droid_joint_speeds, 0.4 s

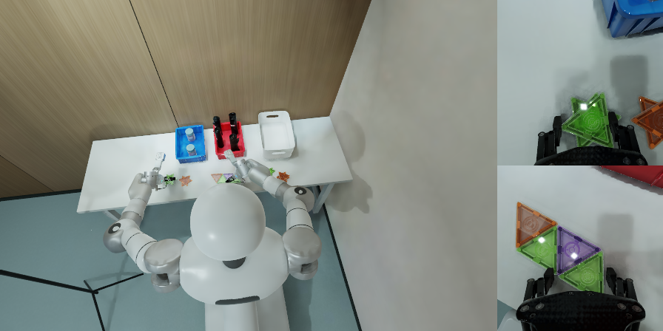R joints 63 8 -84 -47 92 49 -19, 563 4 21, 30 23 -93, 46 -88 -7, 70. L joints -54 42 70 -51 -74 40 -1, 597 393 26, 50 -5 -87, -10 -100 1, 60. Camera -185 -44 1385, 52 -3 -85, -8 -100 -2

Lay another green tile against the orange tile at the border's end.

[0.02, 0.26, 0.18, -0.40, 0.27, 0.12, -0.41, 0.00, 0.08, 0.04, -0.17, -0.30, -0.28, 0.11, 0.47, 0.22]
